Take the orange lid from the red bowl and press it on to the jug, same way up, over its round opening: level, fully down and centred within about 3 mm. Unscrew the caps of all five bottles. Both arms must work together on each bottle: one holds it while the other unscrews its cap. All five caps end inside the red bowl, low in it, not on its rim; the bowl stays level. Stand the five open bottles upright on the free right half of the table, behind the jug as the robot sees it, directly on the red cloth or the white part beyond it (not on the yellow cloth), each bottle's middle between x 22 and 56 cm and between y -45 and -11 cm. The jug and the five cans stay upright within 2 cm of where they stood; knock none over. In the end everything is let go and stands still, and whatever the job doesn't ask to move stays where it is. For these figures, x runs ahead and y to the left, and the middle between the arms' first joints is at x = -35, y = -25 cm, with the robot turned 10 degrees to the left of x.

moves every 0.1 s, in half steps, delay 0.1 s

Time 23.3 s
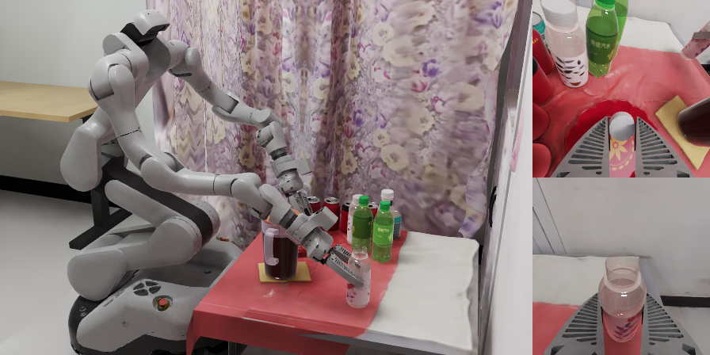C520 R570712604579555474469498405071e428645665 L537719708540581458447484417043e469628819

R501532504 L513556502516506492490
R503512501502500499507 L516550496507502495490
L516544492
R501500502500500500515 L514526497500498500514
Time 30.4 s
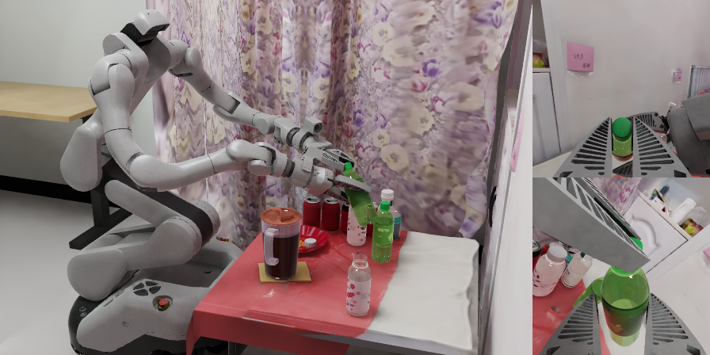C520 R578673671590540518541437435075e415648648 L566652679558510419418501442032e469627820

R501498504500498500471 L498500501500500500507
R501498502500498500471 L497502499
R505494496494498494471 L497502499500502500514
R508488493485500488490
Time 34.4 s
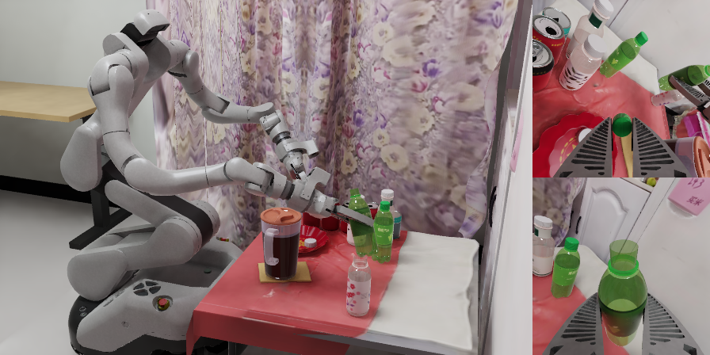C520 R574689640588547508525469408075e416649650 L541701709542571443477448418033e457631826

R479588471554512525490 L469596562563526475490
R486592479538510518490 L475590556558522477490
R495578491520506508490 L493574534539514484490e509522471
R503556497507502502490 L507560514522508490490e502526471
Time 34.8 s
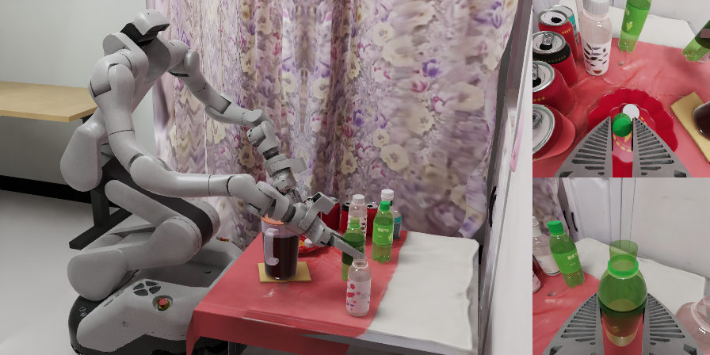C520 R570708635581556516521499402075e422646651 L535720719546582466457487410033e461631823

R505536502 L511558502509502497490
R503524503 L513552495
R503510501 L516526498502498499514
L511506500501498497510
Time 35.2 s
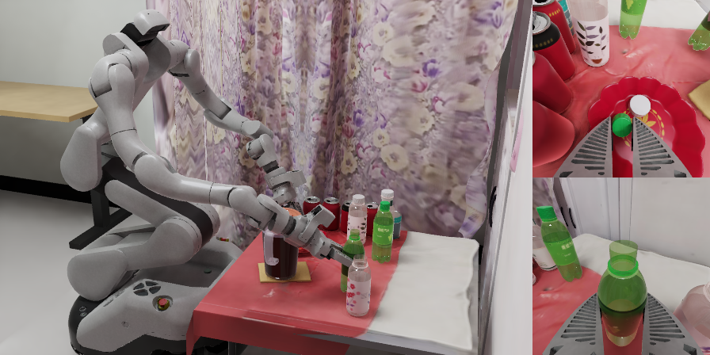C520 R571713635582555517521500402075e424646652 L536730719546583469456491411033e461634820

R501500502500500500514 L503470508501500497509
R501500502500500500511 L494444513
R489494500500500500511 L510416511500510494512
R477486496 L527402503498518490512e508464529
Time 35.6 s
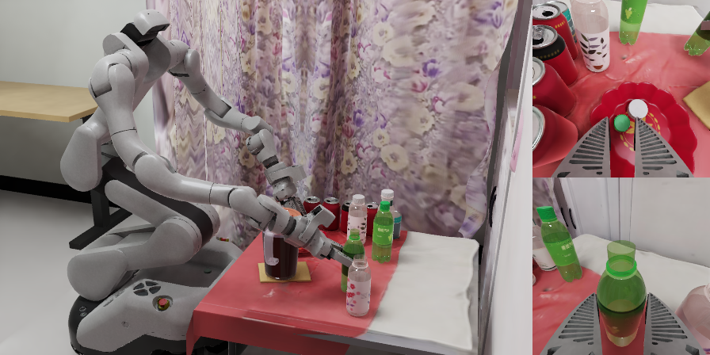C520 R571712636582555517521499402084e422646652 L536721719547582467454491412046e462631822

R457478488 L564400500499526485516e528452524
R442470487 L586408492498532484511
R443474489 L615410505500528481509
R449480493 L624412515500524481505
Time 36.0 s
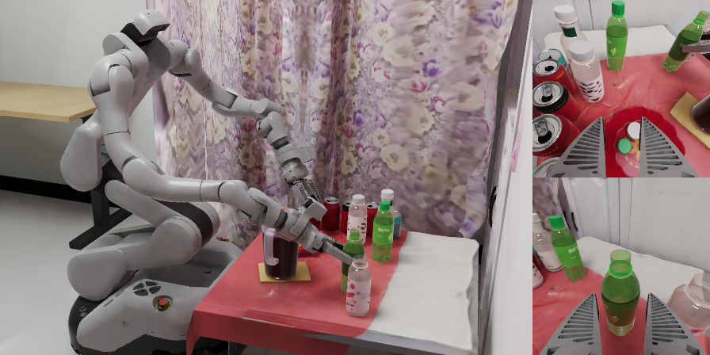C520 R562706633582555517521499402084e415649650 L550702717547576455436494424061e469621825

R467492497 L623418517500522483500
R485500499 L622420520499520485500
R494502500 L605430515498514488500
L588440513498508488500
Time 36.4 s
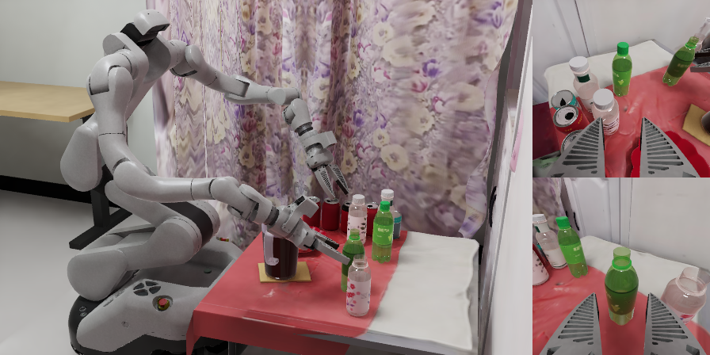C520 R559705633582555517521499402084e410651649 L570690719545572447424499435063e477610825

L550464508499504492500
L524482506
L510494505
L508496505
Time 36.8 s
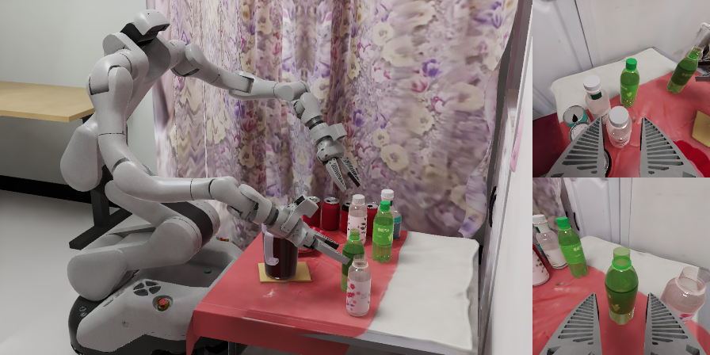C520 R558705633582555517521499402084e410651649 L575686719545570445423501437063e480607824

L508496505
L506496504
L505496502
L505498502
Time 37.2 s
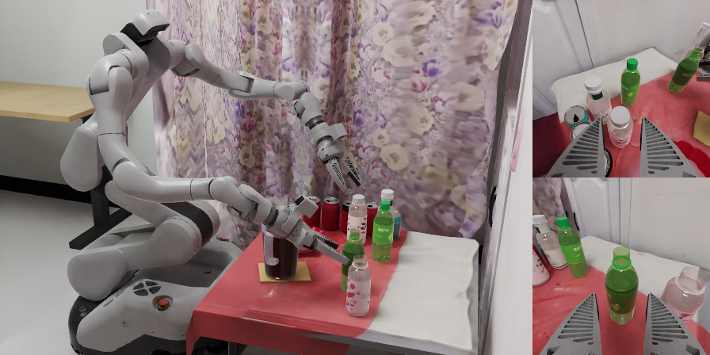C520 R558705633582555517521499402084e410651649 L576686720546570445423501436063e480606824

hold
hold
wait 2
R499490503500500500505 L509512490
R497480503500500500505 L518524481
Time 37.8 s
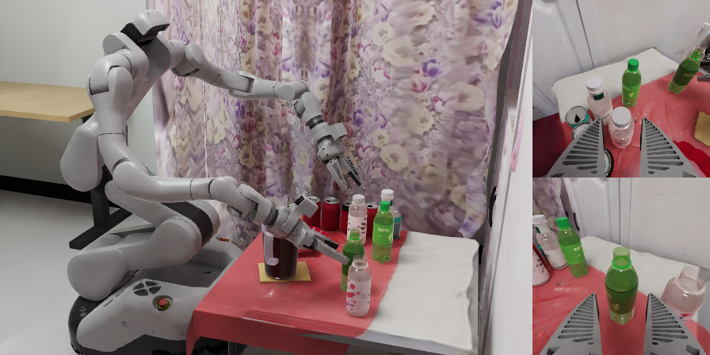C520 R558704633582555517521500402086e410651648 L577686720547570446423502436063e481607823

R496468506 L521534465499500503496
R494462506497498499500 L524534460
R492454513495498498500 L519528463498502501494
R492448518492496496500 L515520471
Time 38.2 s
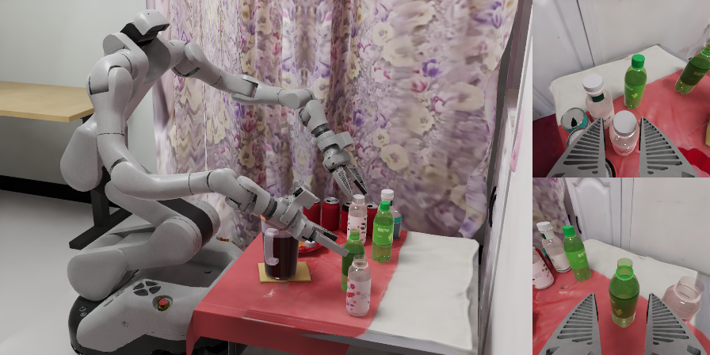C520 R557696635582555517522498402088e408651648 L582694715547571447423502436059e484610817

R492446526488494496500 L507510483498502501469
R493446528485492493500 L498502490498500501470
R496448536482490492505 L496500495498500501486
R497452537480490490505 L495502493498500501486
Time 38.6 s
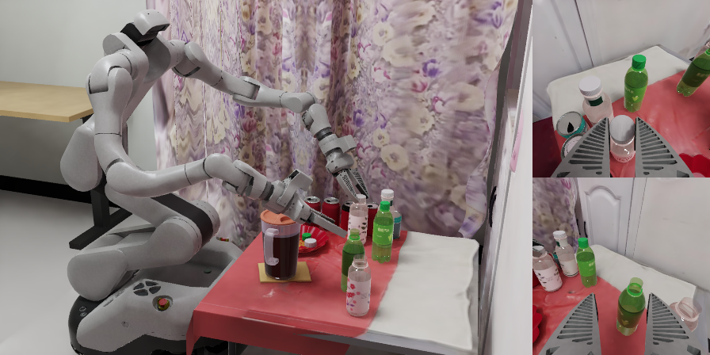C520 R556685641584552517527488404089e405651646 L584695713547570446424502436042e485611815

R498452541477488489500 L493478492498502501486
R499454545475488490500 L491454493
R502456546474488488500 L480420486489502493490
R502456548474486486500 L465402474480504486490
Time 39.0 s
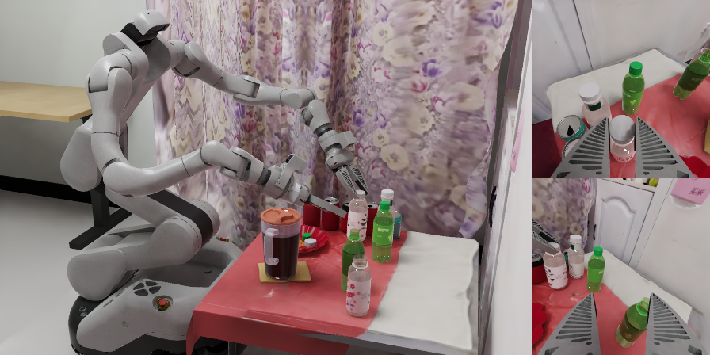C520 R556676651586549516533471410091e402651645 L583684711548567443423501436042e482610819

R503456550474484486500 L440410462471506479490
R505456549472484487500 L424416455465506472490e416534562
R508456546471486485500 L420430437463508473490e421554539
R510456545473486484500 L423446422461508476490
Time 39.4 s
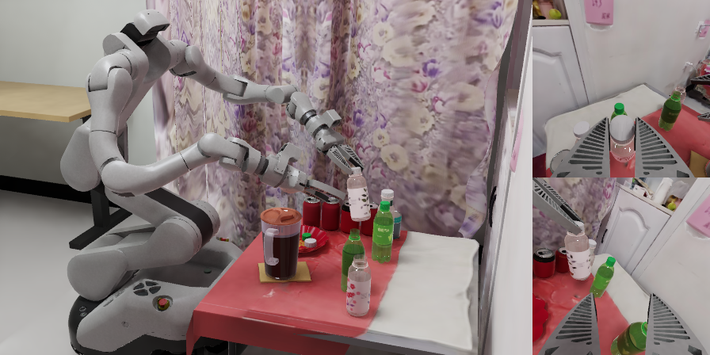C520 R556669661588545517540453421091e400651642 L573662701556541428421502439042e472615826

R508462540478486487500 L446452403462508478490
R510464533481488488500 L465456398466506476490
R510472526483492489500 L484468414475504484490
R508474523486494490500 L493474432480504490490
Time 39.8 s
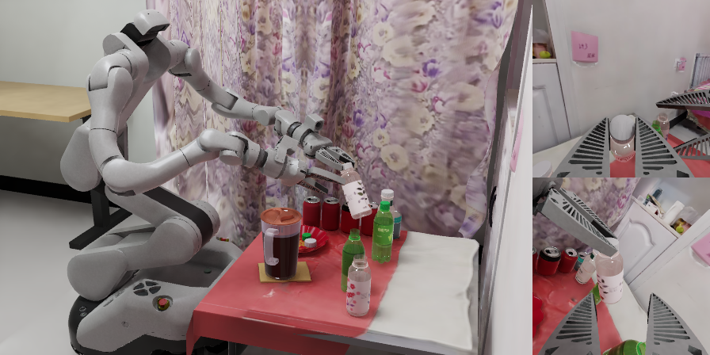C520 R556664669589541519542440432091e399650640 L565654683558515420419501442042e466626823

R507482512492496495500 L500484464490502495490
R505486502 L499492485
R504490501
R504492501
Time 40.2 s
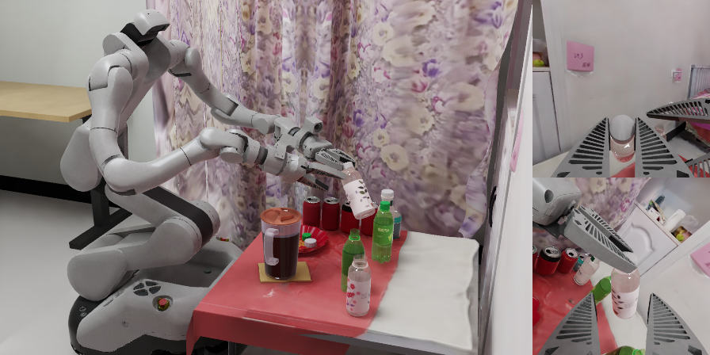C520 R557663670590540519542437434091e400649639 L566652679557510419418500443042e467630819

R504494501
R504494501
R503496501
hold
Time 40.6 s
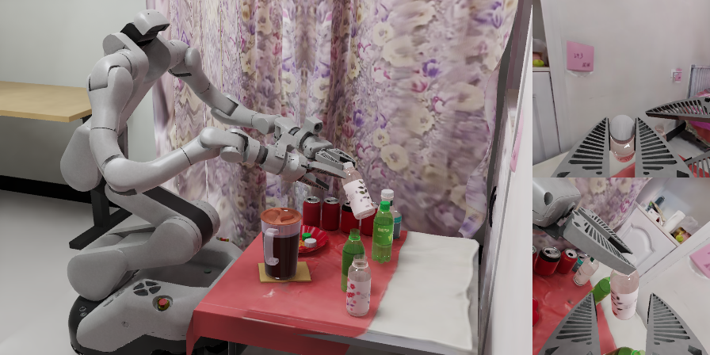C520 R557662670590540519542437435091e401649639 L566652679557510419418500443042e467630819

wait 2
R527510505
R552522509499502503500
R574522510499504503496
R584520510
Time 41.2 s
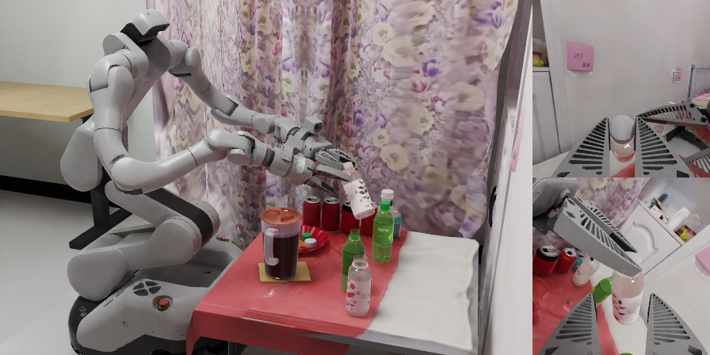C520 R565667672589542518543437435091e407649642 L565652679557510419418500443042e467630819

R573516508500502500495
R555510506
R529502502501502497460
R511496500501500497460
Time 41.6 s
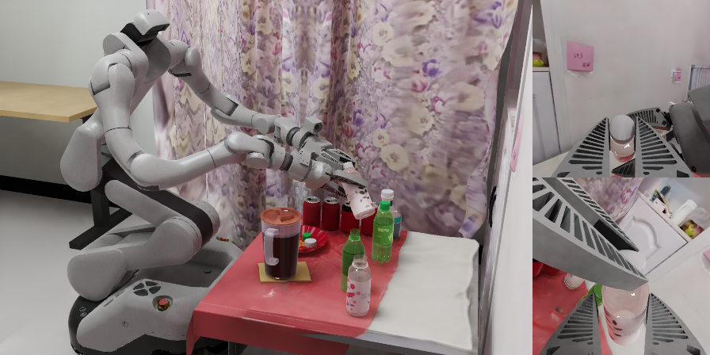C520 R576670673589542517542437434074e416648646 L566652679557510419418501442042e467630819

R501498502500500500471 L500500500500500500507
R501500502500500500471
R503494497494500496471 L499500498500500500514
R506490494486500490490
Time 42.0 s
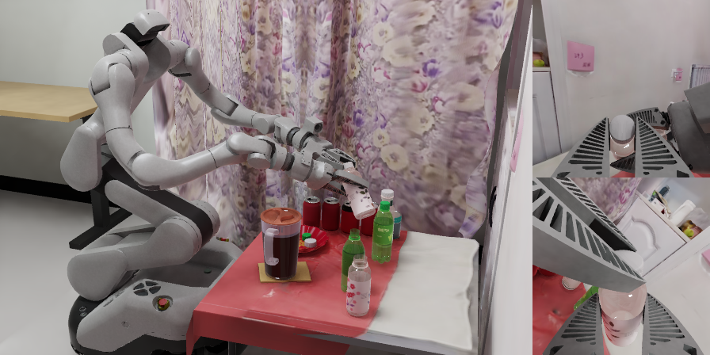C520 R576670673590541516541436435074e416648646 L566652679557510419418501442046e467630819

R512478485471498479490
R516470479459498470490 L501500502500500500492
R513466476452498466490 L501500502500500500491
R511462479447498466490 L501500502500500500494
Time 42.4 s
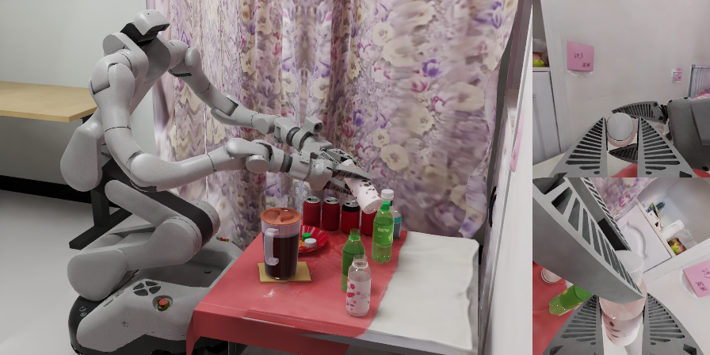C520 R579663669596526508527414456074e414648644 L566652679557510419418500442045e467630819

R510462486450496467490
R509460488454496468490
R505470492466498476490
R502480495477500485490
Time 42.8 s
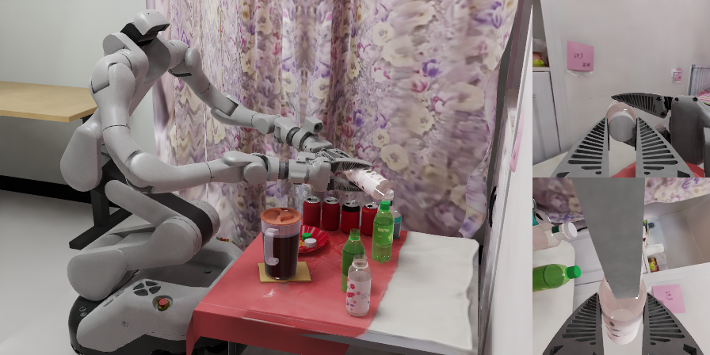C520 R581655668600506505507401486074e412647642 L565652679557510419418500442045e467630819

R502490495489500493490 L500500500500500500482
R501496496 L500500500500500500482
R501498496 L500500500500500500485
R501500496 L500500500500500500485
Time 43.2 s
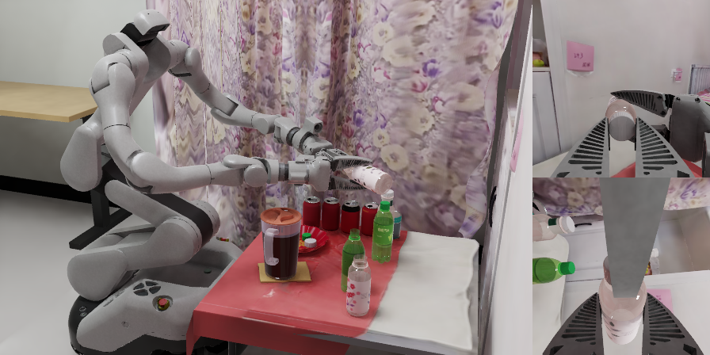C520 R581654668600504506504401491074e412647642 L566652679557510419418501442044e466631819

R501500496 L500500500486498520485
R501500496 L500500500471496538490
R500500494 L499502498455492563490
R500502494 L499504498444490582490
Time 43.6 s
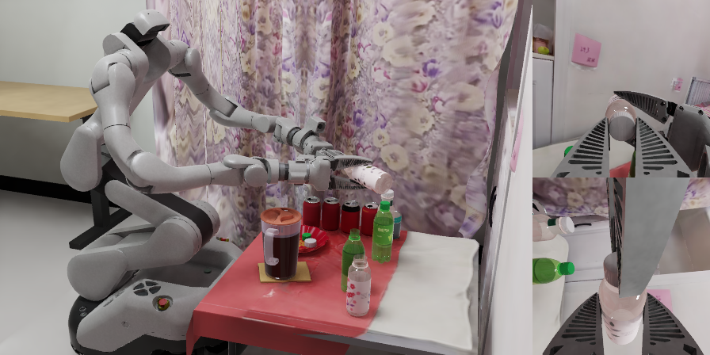C520 R581654668600503506504400491074e412647641 L566651679557510418424469443044e464634817

R500502494 L497504497439488590490
R502502493 L497504497436488593490e451560454
R501504491 L496504495436488593490e450562444
R502504489 L495506493436488593490
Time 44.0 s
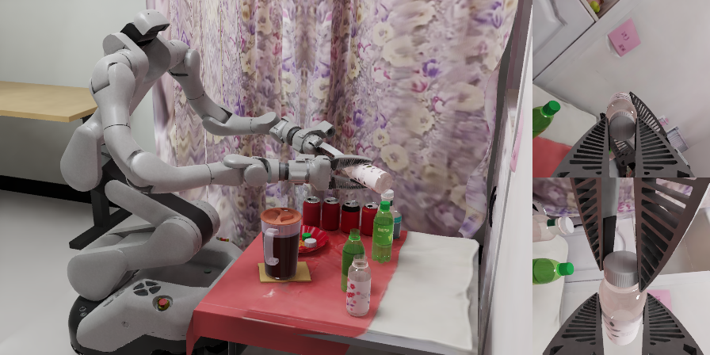C520 R582653668600503506504400491074e412647641 L566651679557511419470410467044e456643810

R503504486 L495504493444490582490
R504504488 L498502494451492571490
R507502489 L499500496465494549490
R507502489 L499500496477496532490
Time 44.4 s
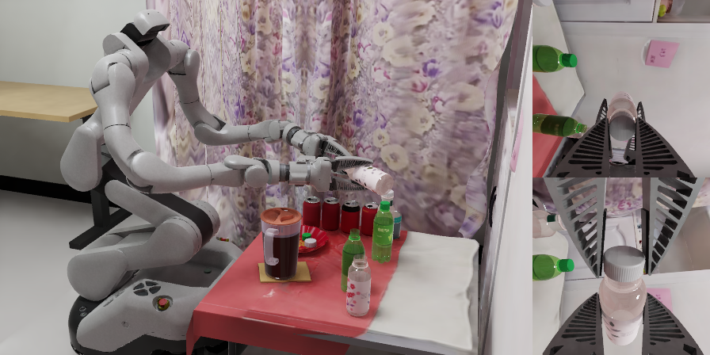C520 R582654666600504505504400492074e412647641 L566651679557512418519402499044e449650802

R501504474508500504490 L483502517492500513490
R493506458513502508490 L467506538503502501490e464504524
R454508442528504518490 L451540541524514489490e479488548
R415512441539502526490 L441570532538524482490
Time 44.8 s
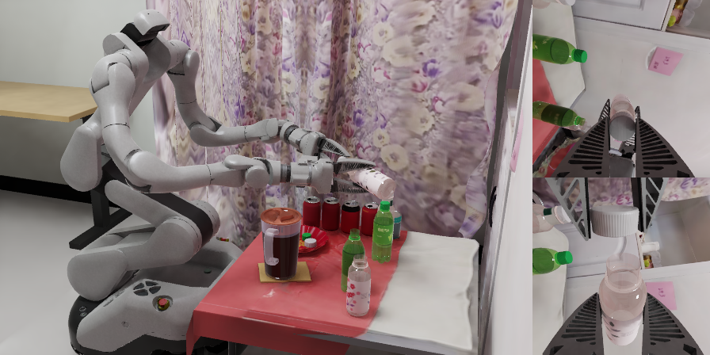C520 R580654657600509504510402481074e408646637 L561653684554515417522402497044e446650805

R388522432548504532490 L440590534552530473490
R378532427553504536490 L437602538557532471490
R384558431559504540490 L435604538559534470490
R394582436562504543490 L434602536559534470490
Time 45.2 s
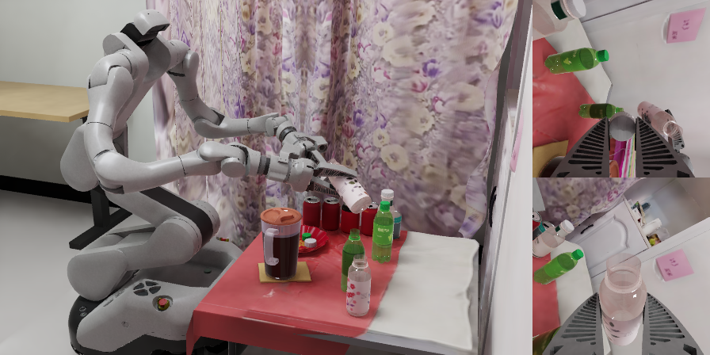C520 R559657642595529509529422445075e395644629 L548673691541537417498409459044e449643817

R422614448566506546490 L435600538559534468490
R446634458566506546490 L437596538557534469490
R473642467564506541490 L435598538557534471490
R494636470560508538490 L437598538559534470490
